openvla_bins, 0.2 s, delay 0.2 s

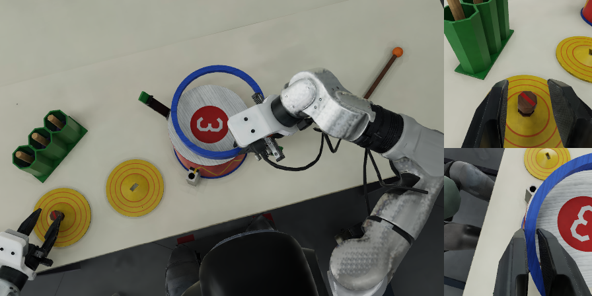R 34 -2 770, -56 46 69, -48 -86 19, 9. L -319 129 855, 31 -77 56, 94 32 -8, 33. Camera 932, 0 -22 -98

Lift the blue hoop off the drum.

147 113 131 138 126 134 0 128 128 128 128 128 128 106
